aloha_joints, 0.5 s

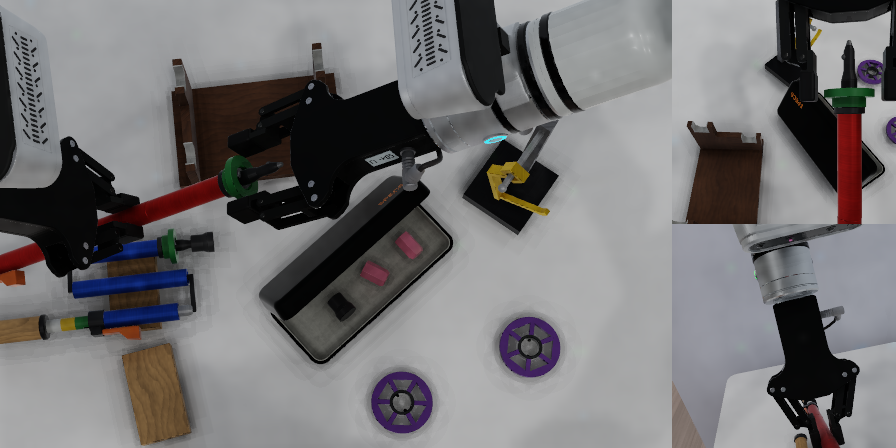R joints 47 98 -97 -69 -85 -75 127, 369 42 255, 0 85 -53, 97 -13 -19, 43. L joints -44 -82 101 73 93 87 242, 369 138 202, 0 -50 -87, -100 0 0, 15. Camera 152 22 924, 25 -4 -97, -16 -99 0
[-0.777, -1.431, 1.756, 1.267, 1.621, 1.526, 4.232, 0.24, 0.816, 1.719, -1.688, -1.213, -1.482, -1.305, 2.208, 0.69]

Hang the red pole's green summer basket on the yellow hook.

[-0.777, -1.432, 1.756, 1.267, 1.620, 1.526, 4.232, 0.00, 0.817, 1.727, -1.690, -1.205, -1.484, -1.300, 2.185, 0.32]
